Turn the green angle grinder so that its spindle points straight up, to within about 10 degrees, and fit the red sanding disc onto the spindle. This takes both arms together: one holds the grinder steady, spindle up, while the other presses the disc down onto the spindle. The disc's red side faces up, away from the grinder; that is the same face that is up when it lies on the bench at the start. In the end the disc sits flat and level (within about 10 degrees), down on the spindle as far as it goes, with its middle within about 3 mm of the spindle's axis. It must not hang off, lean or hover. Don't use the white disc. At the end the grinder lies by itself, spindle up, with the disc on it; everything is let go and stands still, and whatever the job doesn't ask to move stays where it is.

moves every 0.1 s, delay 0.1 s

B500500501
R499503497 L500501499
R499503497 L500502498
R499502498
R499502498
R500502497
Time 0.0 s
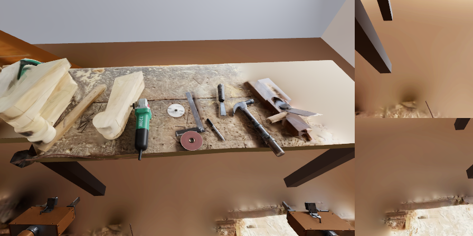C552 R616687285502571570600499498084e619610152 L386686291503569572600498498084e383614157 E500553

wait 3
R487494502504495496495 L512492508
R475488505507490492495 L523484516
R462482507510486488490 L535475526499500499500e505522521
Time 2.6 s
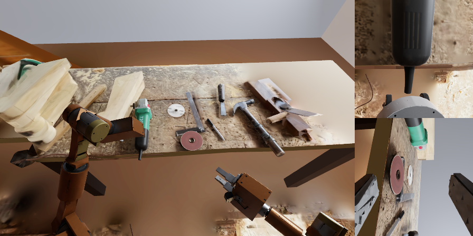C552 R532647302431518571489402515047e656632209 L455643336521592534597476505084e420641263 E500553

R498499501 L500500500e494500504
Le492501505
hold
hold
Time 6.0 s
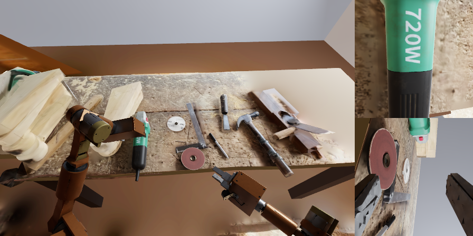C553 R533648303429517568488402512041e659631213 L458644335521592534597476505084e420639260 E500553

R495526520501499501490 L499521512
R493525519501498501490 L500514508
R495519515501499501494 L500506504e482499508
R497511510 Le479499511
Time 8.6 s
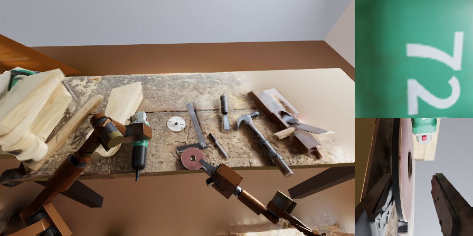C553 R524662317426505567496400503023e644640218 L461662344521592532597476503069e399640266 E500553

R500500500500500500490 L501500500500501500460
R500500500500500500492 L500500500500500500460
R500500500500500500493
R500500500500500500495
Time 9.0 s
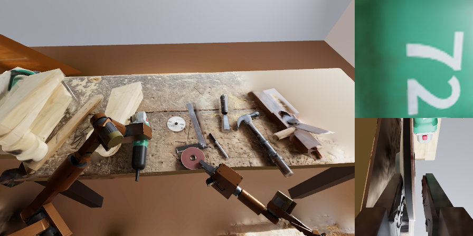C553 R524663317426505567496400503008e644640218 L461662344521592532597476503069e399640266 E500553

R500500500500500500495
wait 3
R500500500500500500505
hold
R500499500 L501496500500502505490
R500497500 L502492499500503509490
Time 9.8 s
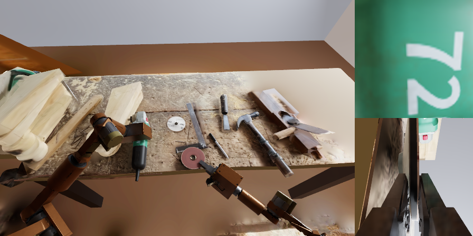C553 R524663318426505567496400503005e644640218 L461662343520593532597478502069e399639267 E500553

R500488499 L503489500500504514490
R500480499501500501500 L504486501501505517490
R501468507502503502500 L506488501503506521490
R503460515502505502500 L507493500504507525490e520481530
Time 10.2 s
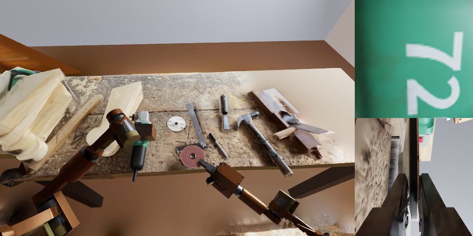C553 R524656317426504567497400502005e644639219 L461659342501595531600500496069e406635276 E500553

R506452529502509502500 L508496500504507527490e521480528
R508449540502514502500 L507495502505507527490
R506460532502511502500 L507495501505507526490
R503473521501507501500 L508496500504507526490
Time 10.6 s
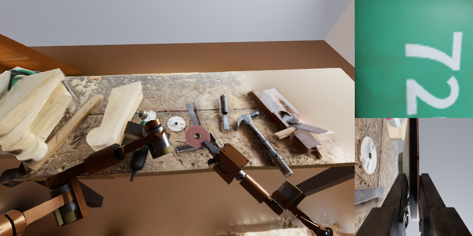C553 R526637329437500577500400500005e639641220 L464658342469587537591538486069e415628285 E500553

R501486510501504500500 L506499500504506521490
R501496503 L503501501505504516490
L500502501504502511490e507492507
L500501501503502507490e503492508
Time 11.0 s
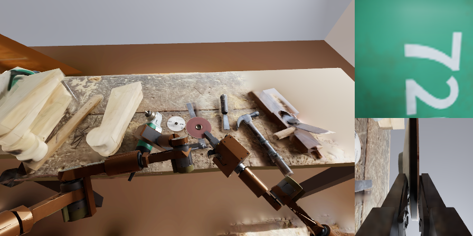C553 R527633334441499581500400499005e635643221 L466659341450574545575563481069e424624287 E500553

L499499502502501504490
L499498501
L499498501
hold
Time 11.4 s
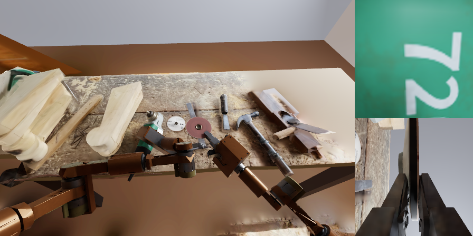C553 R527633334441499581500400499005e635643221 L466659341447570547572567481069e425622289 E500553

hold
L500498501
hold
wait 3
L504494497500500500516
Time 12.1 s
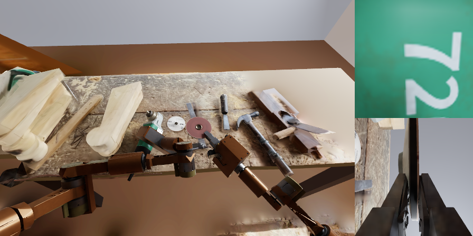C553 R527633334441499581500400499005e635643221 L466659341447570547572567481069e425622289 E500553

L507489494500500500516
L511482491500500499510
L513481487
L505485489497502488500
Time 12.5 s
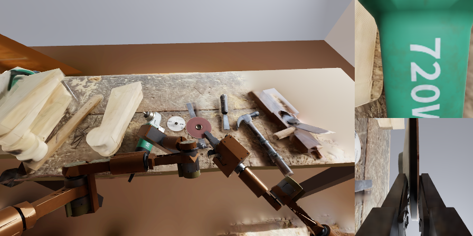C553 R527633334441499581500400499005e635643221 L469652339446569548572567484084e426621290 E500553

L497491491495503476500e464510504
L487496493493502469500e447517499
L484497493492503466500
L482497493492503465500
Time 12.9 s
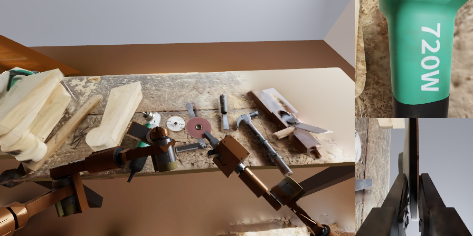C553 R527633334441499581500400499005e635643221 L468648336477587544591535477084e413625288 E500553

L482497492492503465500
L484497493492503467500
L485497493493503469500
L488498494495502477500e472517461
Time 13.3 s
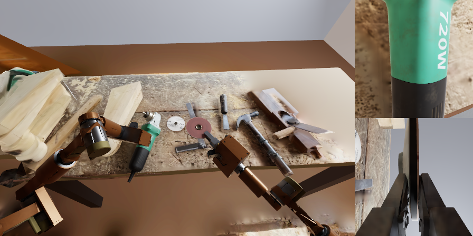C553 R527633334441499581500400499005e635643221 L462646333525591533595484472084e391634277 E500553

L491499495496502484500e485512468
L498500496498501491500
L500500498
hold
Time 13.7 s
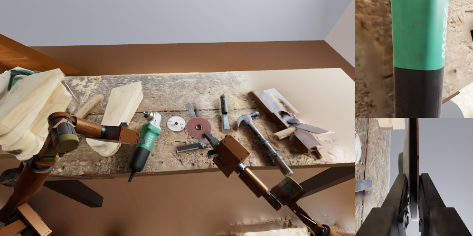C553 R527633334441499581500400499005e635643221 L458645332542586529590465472084e384639266 E500553

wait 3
L505509497
L509517496
L512523496499499500500
L514525498
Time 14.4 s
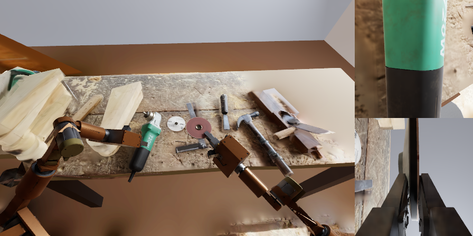C553 R527633334441499581500400499005e635643221 L460648331543585529589464472084e384640263 E500553

L513523501
L510520504
L507513504e507503493
L505509502e507502494
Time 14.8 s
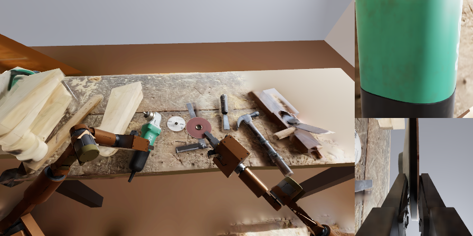C553 R527633334441499581500400499005e635643221 L466659332543586529589464473084e386641259 E500553

L503504501
hold
hold
hold
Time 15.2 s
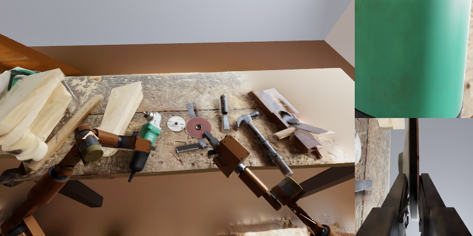C553 R527633334441499581500400499005e635643221 L467660332543586529589464473084e387642258 E500553

L500500500500500500460
L500500500500500500460
L500499500500500500460
L500500500500500500460
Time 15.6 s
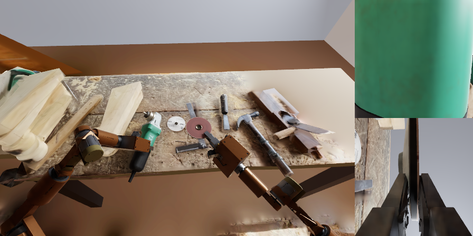C553 R527633334441499581500400499005e635643221 L466661332542586529590465473067e388642258 E500553

L500500500500500500460
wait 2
R485498506500496500500 L502499500502500507490
R472497512499492500500 L503498499504499514490
R458493520500488500500 L506496499506499521490
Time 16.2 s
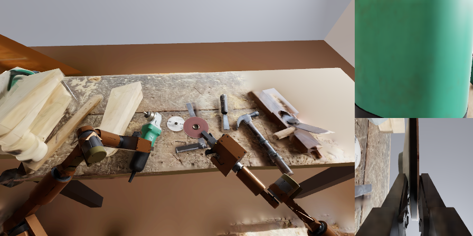C553 R523632335438500578500400500005e635643228 L467661332536588531592471473067e390641260 E500553

R449492525500485500500 L507496499508499525490
R452493526501488501500 L507497499508499525490
R459495527501492500500 L507499500508498525490
R467499523500496500500 L507500500507498523490
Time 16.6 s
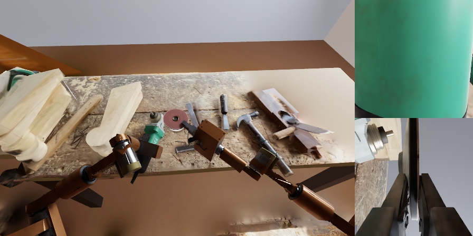C553 R504631345425500566500400500005e634640257 L469661331503592540596509473067e402638269 E500553

R474500520 L506500500507498521490
R482500515 L505499500505498516490
R487501510 L504499500504499511490e514490514
R493500505 L502499501502499505490e504493511
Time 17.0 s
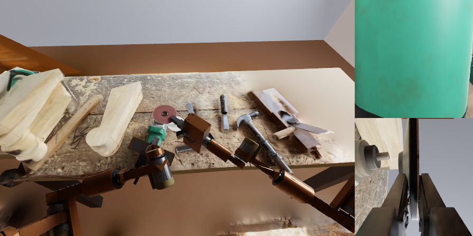C553 R494632352424500564500400501005e626639267 L471661330478586547590537476067e414634274 E500553

R498499502 L500498502
hold
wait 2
R498501502
R495502504
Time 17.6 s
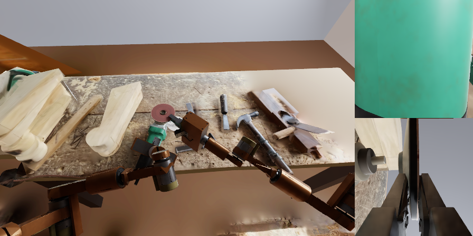C553 R493632353424500564501400501005e624639268 L471661330475585547589540476067e415633277 E500553

R493503506
R492504507
R492505508
R492505508
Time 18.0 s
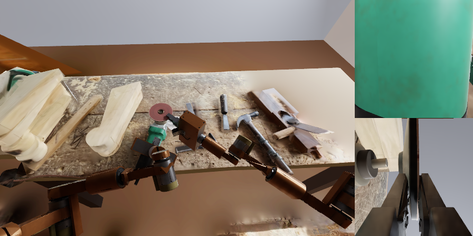C553 R490633355424500564501400501005e622639269 L471661330475585547589540476067e415633277 E500553

R494503506
R495501504
R498501502
hold
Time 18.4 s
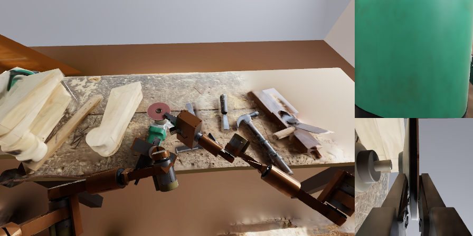C553 R488635358424500564501400501005e619639271 L471661330475585547589540476067e415633277 E500553

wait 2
R500500499
R501502498
R501504499
R501506500
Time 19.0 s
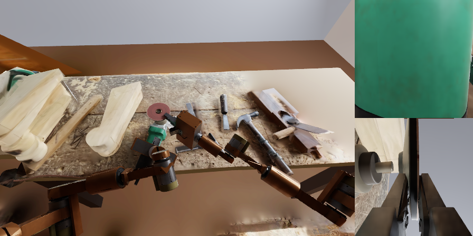C553 R488636357423500564501400500005e619639270 L471661330475585547589539477067e415633277 E500553

R500508501
R500510500
R500509500
R500509500
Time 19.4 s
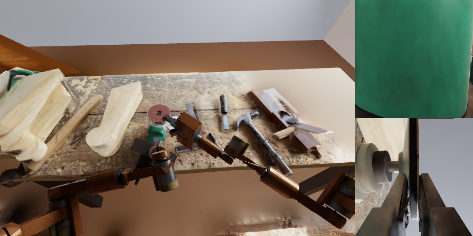C553 R488638358423499564501400500005e618639269 L471661330475585547589539477067e415633277 E500553

R501509500
R502508499
R500506499
R498506499
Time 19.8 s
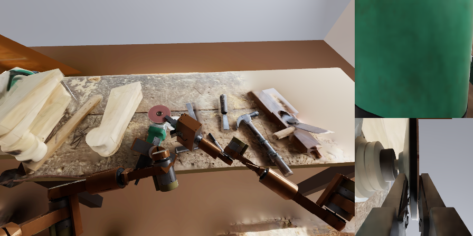C553 R488640358423498564502400499004e617640268 L471661330475585547589539477067e415633277 E500553

R498506501
R499506503
R501505502
R502505501
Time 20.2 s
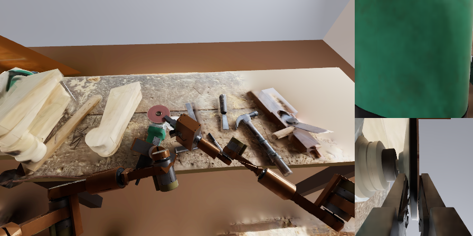C553 R488640358423497564503400498004e616640268 L471661330475584547589539478067e415632277 E500553

R502505500
R500506498
R500505499
R500505500
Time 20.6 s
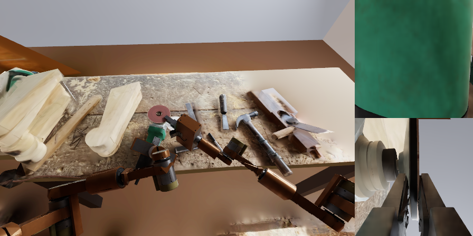C553 R488641358423497564503400498004e617640268 L471661330475584547589540477067e415632277 E500553

R499500499
R499495499
R500495499
R500494499
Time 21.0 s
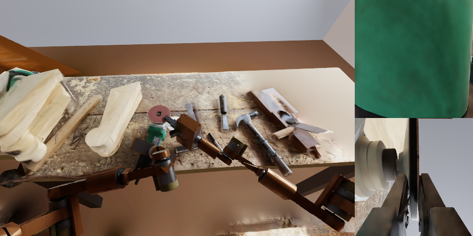C553 R488640358423498564501400499004e617640268 L471661330475584547589540477067e415632277 E500553

R500497499
R499499499
R499500500
hold
